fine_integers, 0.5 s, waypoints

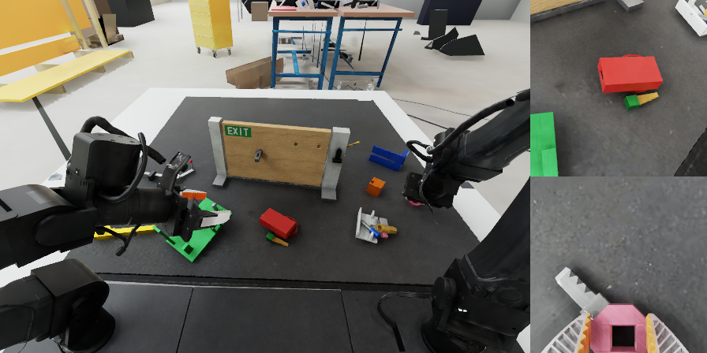R 342 -411 17, 44 -20 -87, -41 -91 -1, 29. L 184 107 154, 49 -71 -50, -72 -65 22, 90. Camera -123 -2 487, 76 2 -65, 2 -100 0
34202,-41071,1741,28802,-6241,7487,2897,18440,10739,15442,21680,-8005,10954,9040

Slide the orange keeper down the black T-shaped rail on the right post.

34282,-41552,1477,28480,-6321,7661,1454,18453,10785,15422,21696,-8015,10926,9040
